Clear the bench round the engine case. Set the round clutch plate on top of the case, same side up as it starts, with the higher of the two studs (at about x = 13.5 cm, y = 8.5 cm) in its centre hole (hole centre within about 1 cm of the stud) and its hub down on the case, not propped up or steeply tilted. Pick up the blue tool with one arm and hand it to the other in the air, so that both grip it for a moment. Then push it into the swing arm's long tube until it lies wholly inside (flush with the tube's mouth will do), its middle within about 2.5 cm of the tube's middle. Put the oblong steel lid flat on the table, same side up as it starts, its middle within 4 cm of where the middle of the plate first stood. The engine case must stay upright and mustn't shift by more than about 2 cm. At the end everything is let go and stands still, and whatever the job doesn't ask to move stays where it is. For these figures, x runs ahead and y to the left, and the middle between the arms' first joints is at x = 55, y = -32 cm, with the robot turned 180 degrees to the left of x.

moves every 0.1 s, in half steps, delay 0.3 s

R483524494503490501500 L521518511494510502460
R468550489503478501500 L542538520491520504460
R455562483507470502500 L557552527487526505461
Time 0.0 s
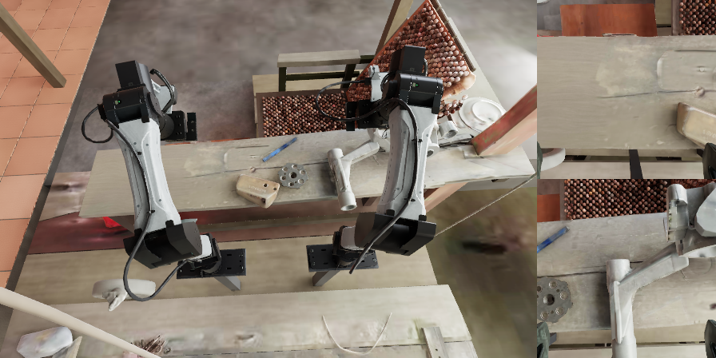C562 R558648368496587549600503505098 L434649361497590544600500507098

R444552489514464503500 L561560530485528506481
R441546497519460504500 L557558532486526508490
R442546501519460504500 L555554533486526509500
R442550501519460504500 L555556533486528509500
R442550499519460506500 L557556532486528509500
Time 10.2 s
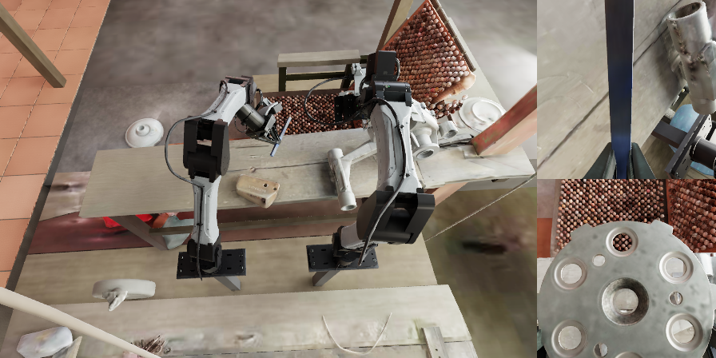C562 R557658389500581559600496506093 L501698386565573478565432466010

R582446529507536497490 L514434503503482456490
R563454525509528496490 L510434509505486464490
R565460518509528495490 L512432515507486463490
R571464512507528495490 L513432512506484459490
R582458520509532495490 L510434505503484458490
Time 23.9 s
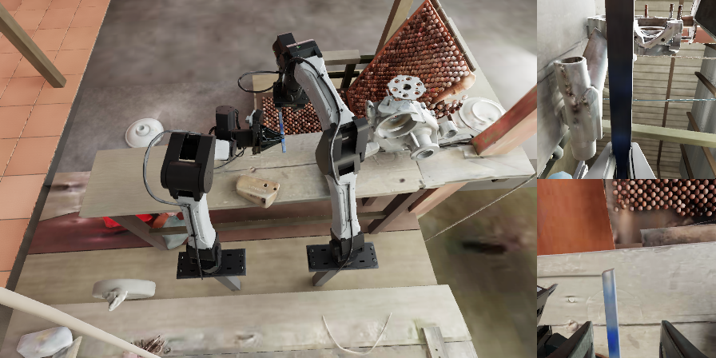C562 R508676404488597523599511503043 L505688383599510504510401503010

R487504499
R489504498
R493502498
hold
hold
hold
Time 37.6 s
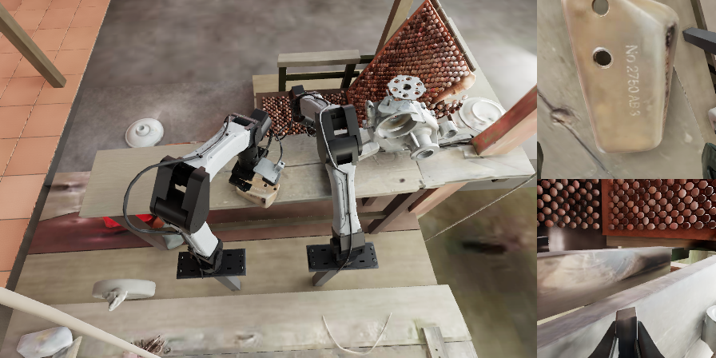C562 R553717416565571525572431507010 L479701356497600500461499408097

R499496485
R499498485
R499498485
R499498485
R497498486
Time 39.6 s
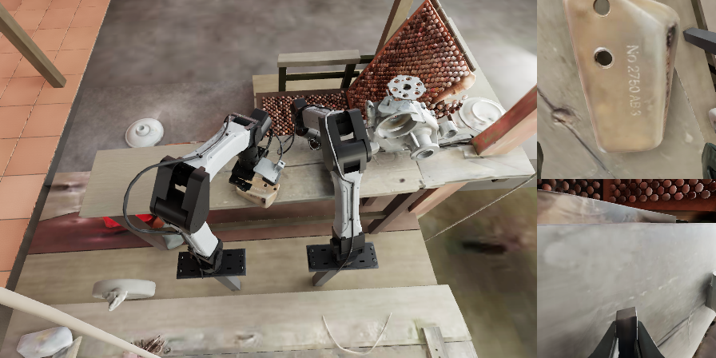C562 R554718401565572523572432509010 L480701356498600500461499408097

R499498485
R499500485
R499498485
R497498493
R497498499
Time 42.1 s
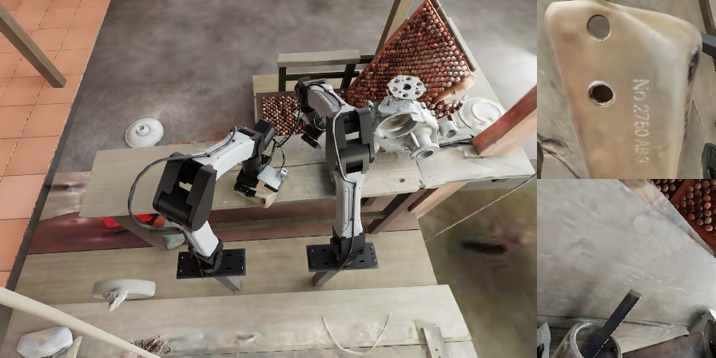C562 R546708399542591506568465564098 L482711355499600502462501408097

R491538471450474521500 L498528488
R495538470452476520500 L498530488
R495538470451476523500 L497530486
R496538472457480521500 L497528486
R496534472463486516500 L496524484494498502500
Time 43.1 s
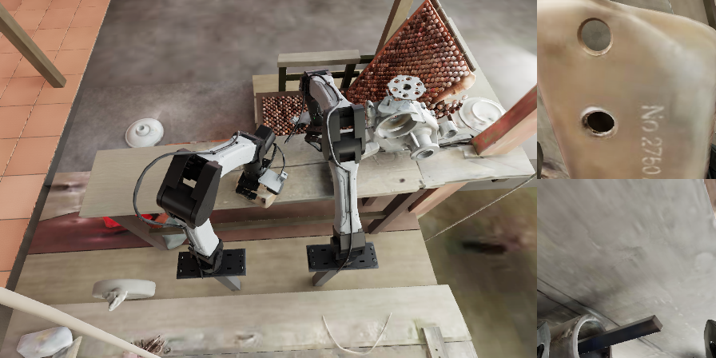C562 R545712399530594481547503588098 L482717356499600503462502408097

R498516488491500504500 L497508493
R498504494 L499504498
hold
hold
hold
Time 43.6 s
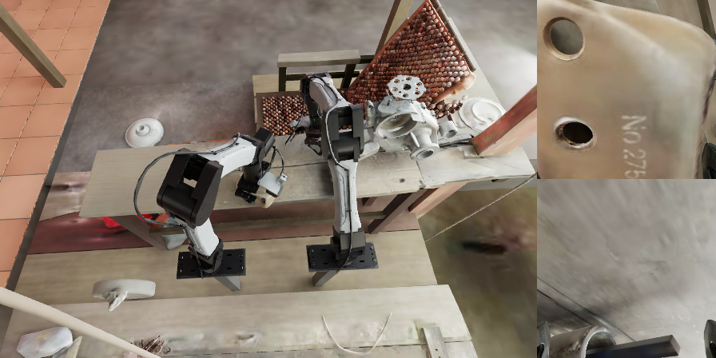C562 R544716396527593474546512588098 L481719354499600500463500407097

hold
R504494488498500501500 L500500500500502500460
R505492474494498500500 L500498500500502500460
R507490461492496501500 L500476500500502500460
R508484454490494502500 L500454500500502500460
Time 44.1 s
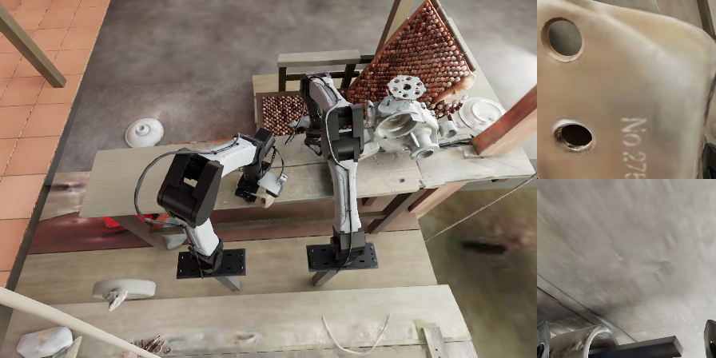C562 R544716396526593473546513588098 L481719354498600500463500407088

R509472456493492503500 L500432500500502500460
R507466461495492504500 L503412503
R508466459493490505500 L504426505
R509470456491488505500 L500446500
R510470453490486508500 L497468497
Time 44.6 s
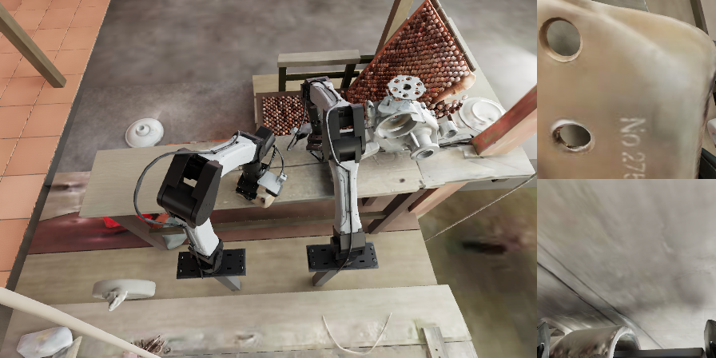C562 R545717389527590466543520588098 L481716354497600498463497407079

R512468453490482508500 L499476498
R511468455493482509500 L501476504
R510470460492484507500 L502476506
R506476470496488506500 L503476507
R505480474497492503500 L503480507
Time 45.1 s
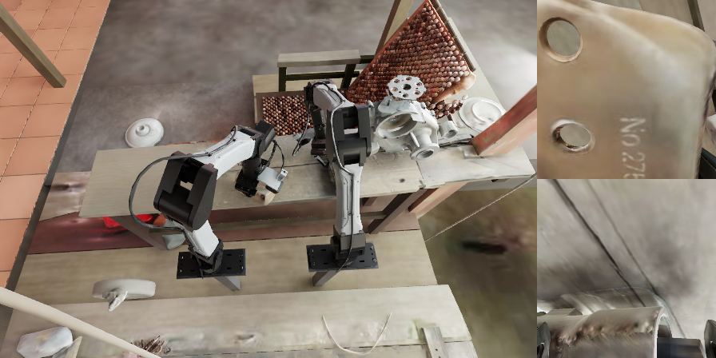C562 R547714381527588462535528589098 L481711353497600498463497407079

R505482473497494503500 L502490506
R505480473
R505480473497496503500
R503480473
R503482473496498501500
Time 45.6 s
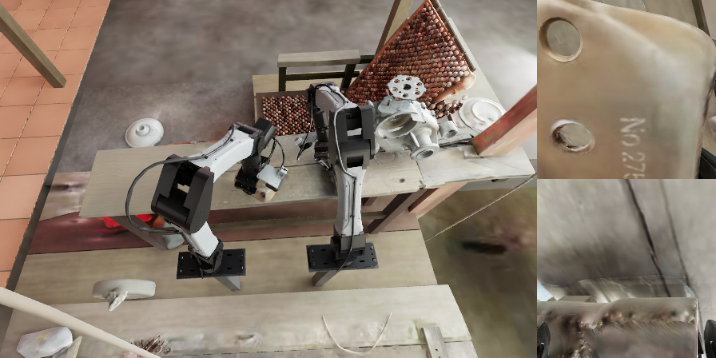C562 R548713377527587460529533590098 L482707354499600500463500407079

R504482477
R503482480
R503482480
R503482480
R503482480
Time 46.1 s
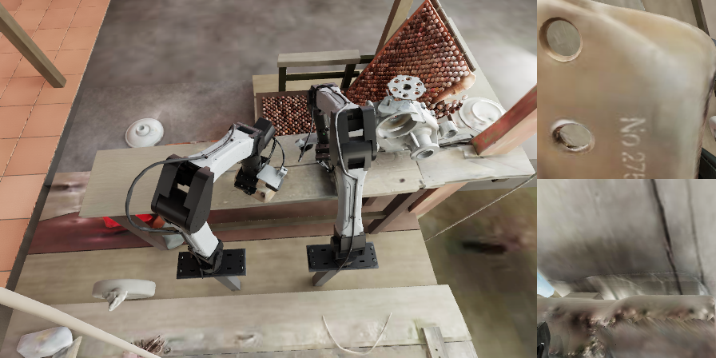C562 R548712375527587459527534590098 L482707354498600500462499407079

R503482480
R503482480
R503482480
R501482480
R501484480493502498500
R503486480493502498500
R503488480492502497500
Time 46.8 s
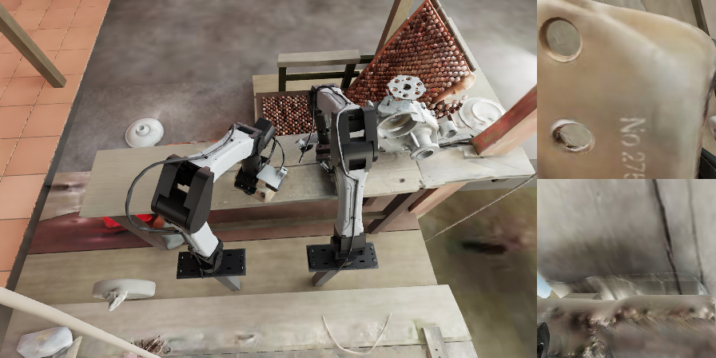C562 R548712375526588461526532591099 L482707354498600500462499407079

R503488480492500497500
R503488480490500497500
R503488480490500497500
R503488480490500497500
R505488479490502497500
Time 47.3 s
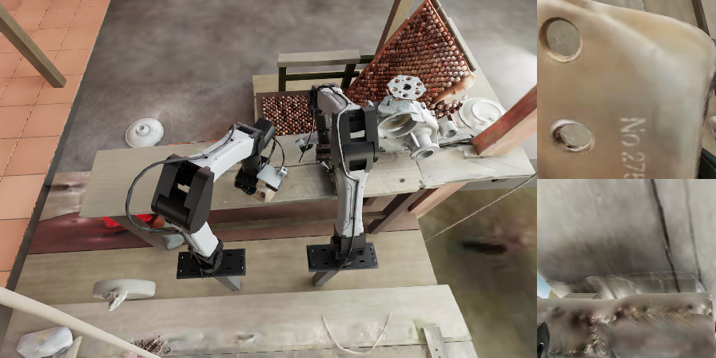C562 R548712375526589462526531591099 L482707354499600500462500407079

R502472506503504501500
R499454530513506506500
R498452535513506506500
R502438527522510513500 L527500509
R502438516527514520500 L557500519
R499458520526512518500 L555498520
R498462522529510519500 L560498518
R496470523527510522500 L560498518498494501490
R497476527527510522500 L561498520499492503490
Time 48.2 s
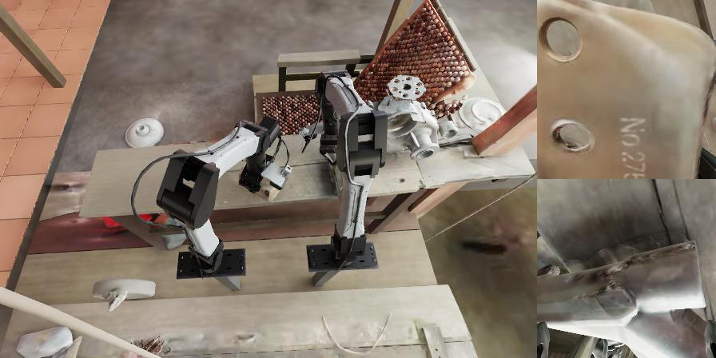C562 R549698376519593469531525592099 L487708357499600500460500408079

R502466527532510522500 L569500519499494503490
R505460524536510523500 L568502517497492503490
R501480530530506516500 L544500509497492503490
R497498537521500511500 L519500499497494503490
R491516550515496507500 L494498489495494504490
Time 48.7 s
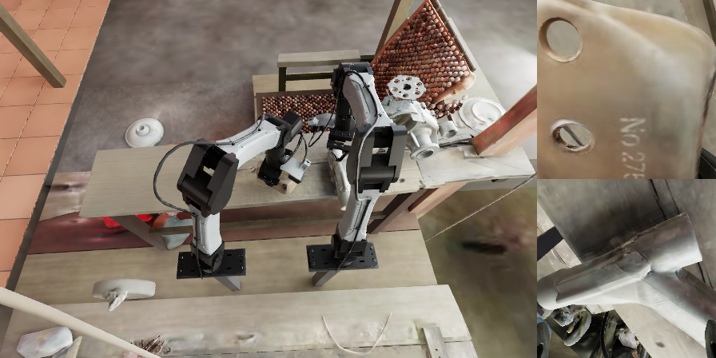C562 R551686372506598480538516591099 L501708362499600501460501409079

R493526554513494506500 L492498490497494503490
R493526556515496505500 L493498494
R495526555514496503500 L494498496
R495526555514496503500 L494498496
R497522555516496502500 L497498497
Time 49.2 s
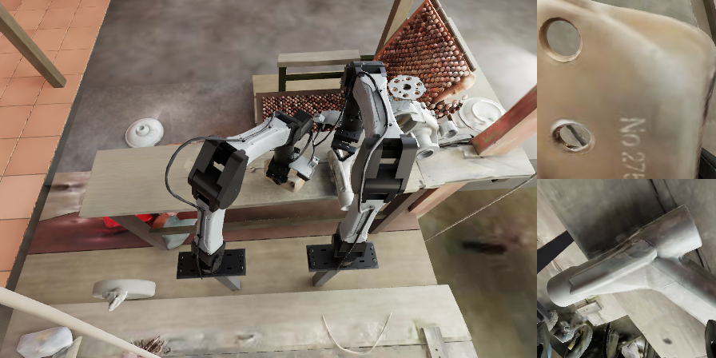C562 R552681369501599485541513590099 L506708363499600501461500408079

R499514554520498501500 L497498497
R500504549522500500500
R500502540519500499500
R502500533515500499500
R501500525513500499500
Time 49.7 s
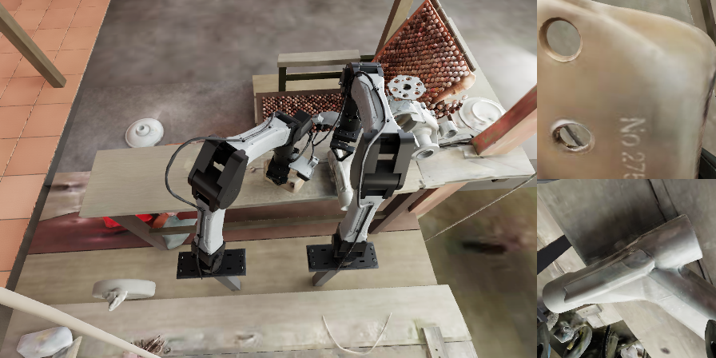C562 R551684372500599484539515591099 L505708363498600500463499407079

R502498516508500499500
R501498508
hold
hold
hold
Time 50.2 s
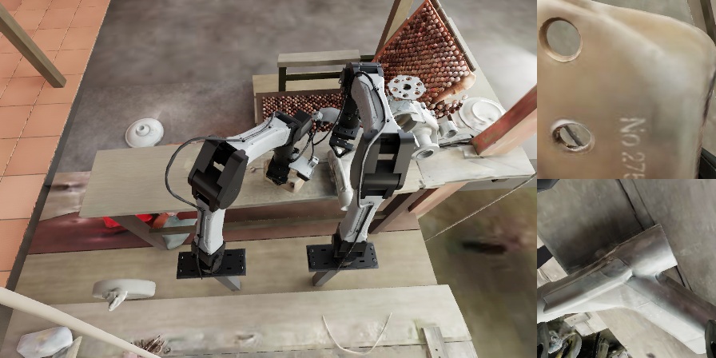C562 R551685376500600491538509592099 L505708363498600500463499407079

hold
hold
hold
hold
hold
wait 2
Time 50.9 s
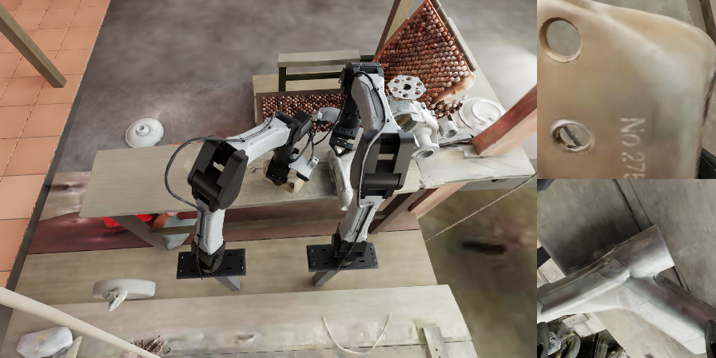C562 R551685376500600491538508592099 L505708363498600500463499407079

hold
R506478487507508506500
R510458475515516511500
R511438466522520519500 L523504510
R512432459526524522500 L546506519
R508438460524524525500 L556518524500502500490
R502452465518522525500 L555534522
R496468474512518521500 L534542511
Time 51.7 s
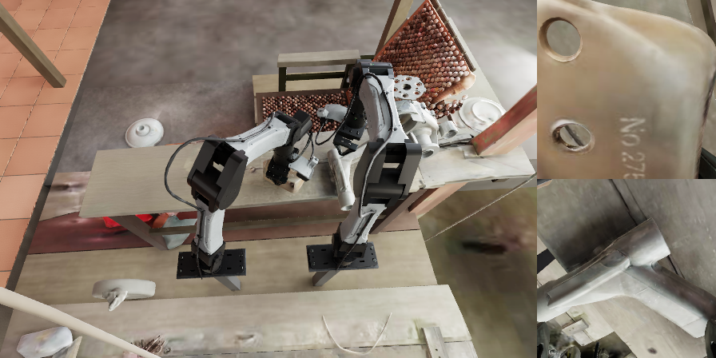C562 R553680374497600498542503591099 L505708363498600500463499407079

R495476481510514520500 L521540509
R494480483509512518500 L517534511
R496482484509512518500 L517532511
R495482487508510516500 L514534508
R494484489508508514500 L510538505
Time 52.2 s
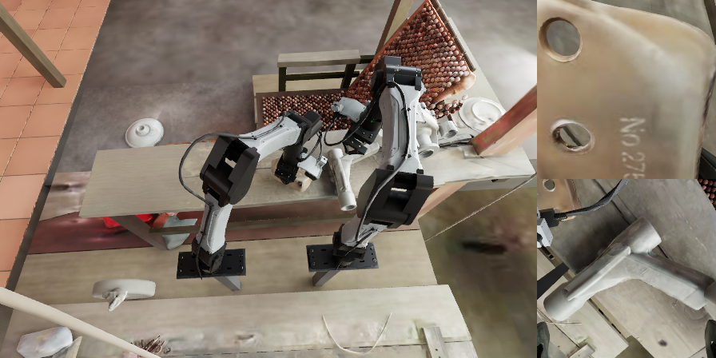C562 R556668368487598514554495584099 L512711365498600500461499408079

R495488491507508512500 L506538500
R494494496505506509500 L506542498
R493498498503504507500 L506544498
R492502501501504508500 L506544498
R494504502500502506500 L506538498
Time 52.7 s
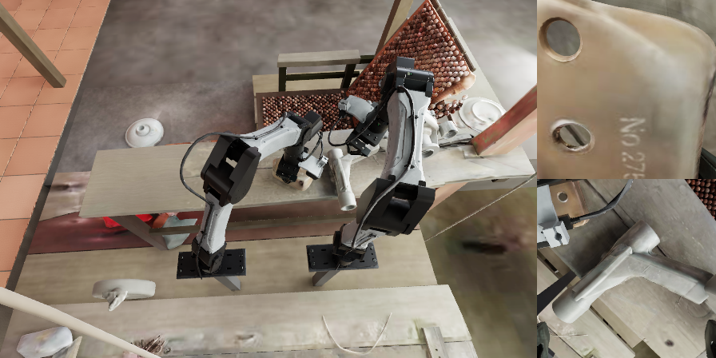C562 R557664366483597519558494581099 L513712367499600502462501408079

R494504502500502506500 L506532500
R494504502500502506500 L506528500
R497504503502502506500 L506528498
R497502503 L506528498
L506528498
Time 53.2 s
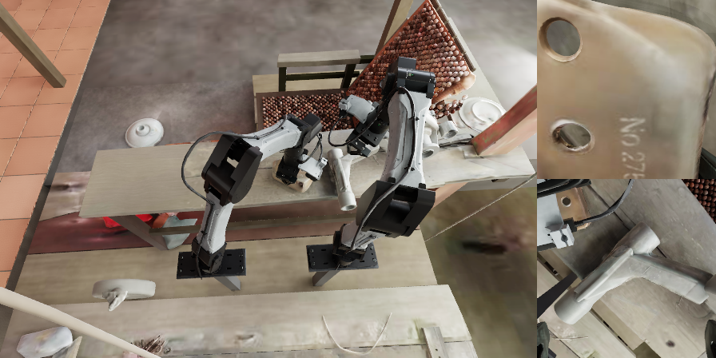C562 R556663365482596521559494580099 L513715367499600502462501408079

R499498503 L503524497
R501496502 L502512499
hold
hold
hold
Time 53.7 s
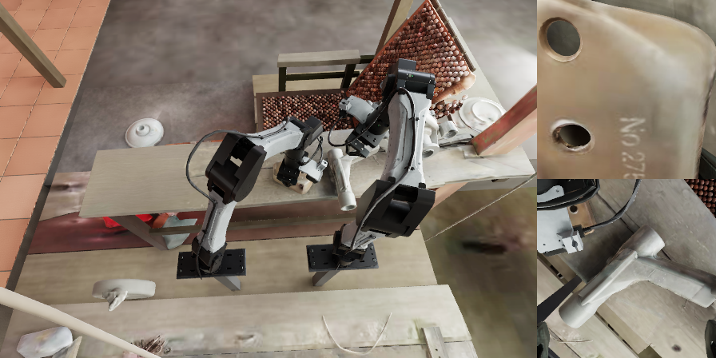C562 R556664365479596520560496580099 L513719366498600500462499408079

hold
hold
L500498500500500500519
L500498500500500500519
L500498500500500500518
hold
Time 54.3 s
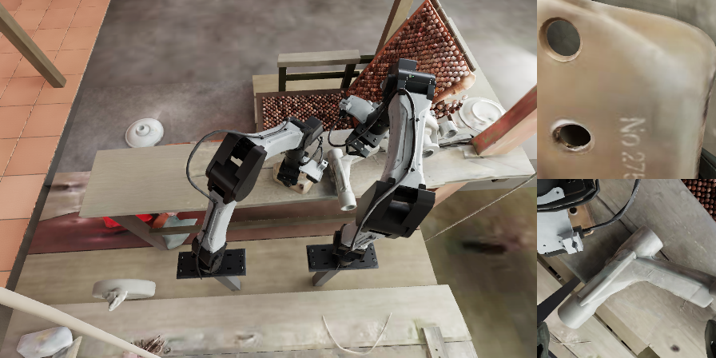C562 R556664365479596521560495580099 L514719366498600500462499408080

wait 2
L500460500
L500422500
L493390492
L480376480
L453382456
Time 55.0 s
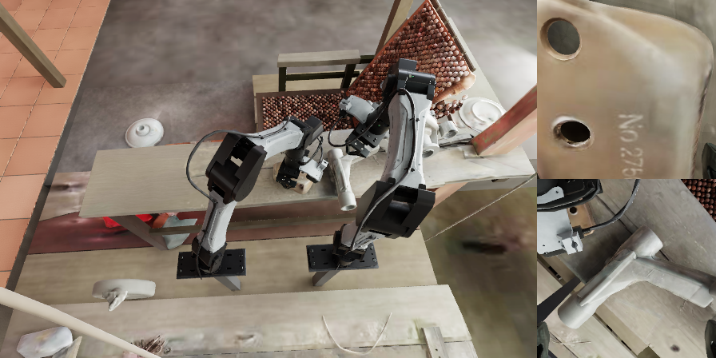C562 R556664365479596521560495580099 L513718366497600500462499408097

L435394441497498503500
L422408429497496503500
L415424423495496504500
L434454444493496505500
L458478469495496504500
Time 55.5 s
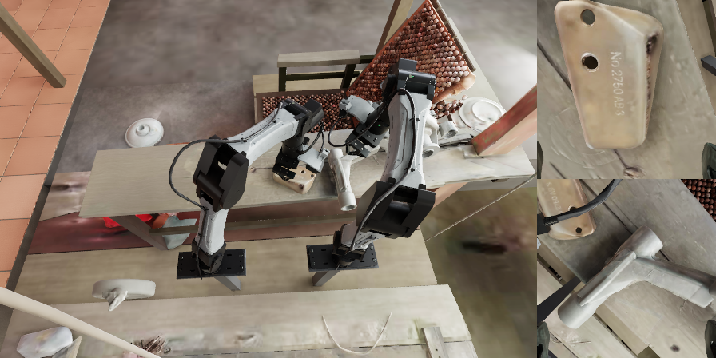C562 R556664365479596521560495580099 L510696363500600503462502408097

L478498487495498504500
L484506491495498504500
L487504494
L487504494
L490502495
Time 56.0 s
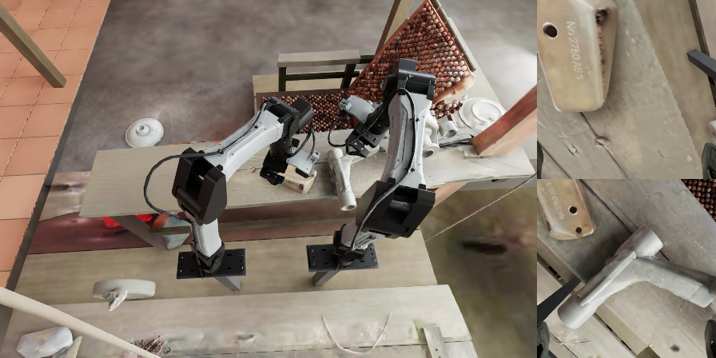C562 R556664365479596521560495580099 L503688355499600502463501407097

L492500497
L497498499
hold
hold
hold
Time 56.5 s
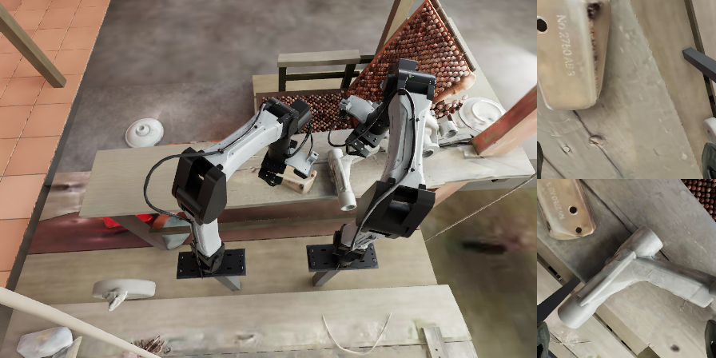C562 R556664365479596521560495580099 L501689355498600500464499407097

hold
hold
hold
hold
hold
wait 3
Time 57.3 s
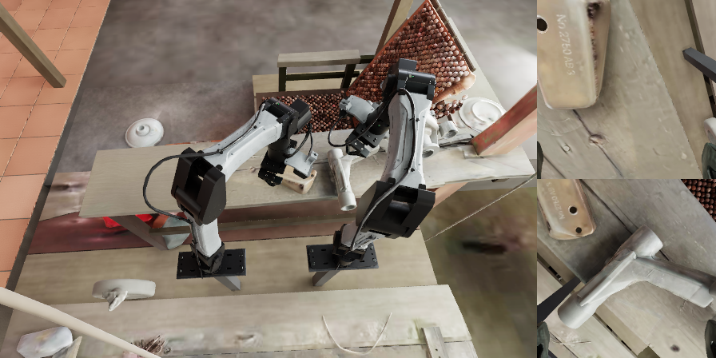C562 R556664365479596521560495580099 L501688354498600500464499407097

hold
hold
hold
hold
hold
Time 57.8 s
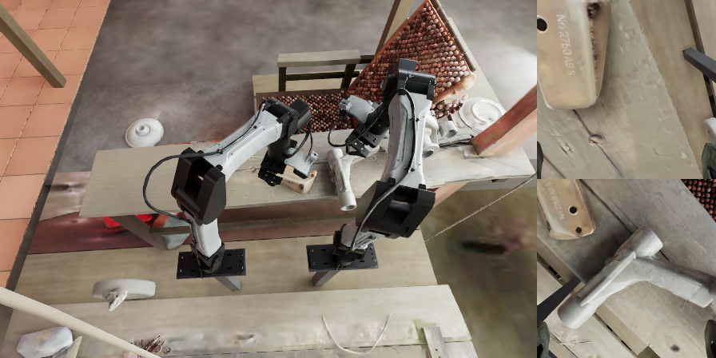C562 R556664365479596521560495580099 L501688354498600500464499407097

hold
hold
hold
hold
hold
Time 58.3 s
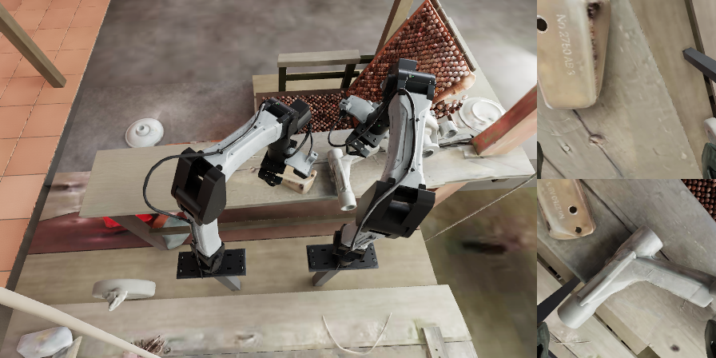C562 R556664365479596521560495580099 L501688354498600500464499407097

done
